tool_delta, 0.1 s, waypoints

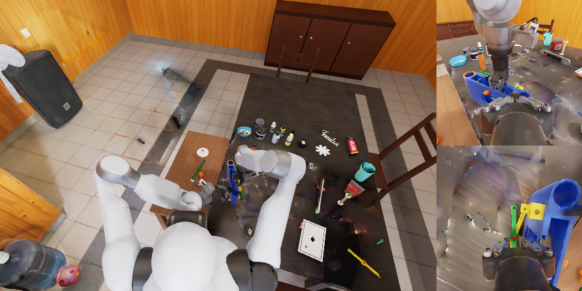R 148 1135 634, -3 100 5, -96 -2 -27, 23. L 106 1035 548, 71 49 51, 58 0 -81, 0. Camera 1162, 2 77 63, 100 -2 0

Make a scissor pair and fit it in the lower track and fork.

R504501501500501500477 L496498501500499500500
